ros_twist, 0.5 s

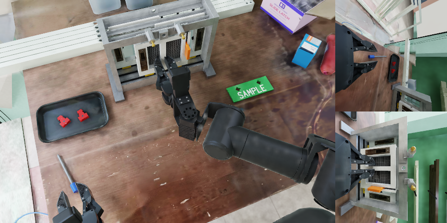R 641 -113 120, 98 -3 -17, -3 -100 0, 16. L 359 243 62, 86 23 -46, 26 -97 0, 37. Camera 155 50 783, 42 -15 -89, -34 -94 0

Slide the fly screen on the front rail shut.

right_twist: {linear: {x: 0.000, y: -0.004, z: -0.006}, angular: {x: 0.00, y: -0.01, z: 0.00}}
right_gripper: {position: 0.031}
left_twist: {linear: {x: 0.000, y: 0.000, z: 0.000}, angular: {x: 0.00, y: 0.00, z: 0.00}}
left_gripper: {position: 0.036}
